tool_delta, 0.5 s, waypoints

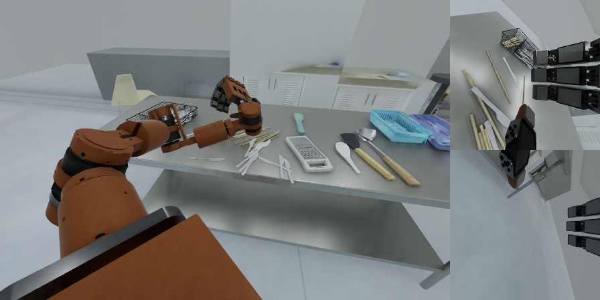R 644 739 -117, 39 81 45, -71 -5 70, 114, tips -129 -30 147, -227 -163 111, -204 -195 108, -177 -221 95. L 18 405 910, -41 91 3, -81 -38 45, 26, tips -133 66 123, -124 96 122, -98 121 121, -74 145 110. Base. Head 53 35. Camera 513, 0 57 82, 100 0 0

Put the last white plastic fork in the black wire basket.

R500500500500500500500t500500500i501500501m501500501r500500500 L611303477501482509499i500500500 B500500499 E499500
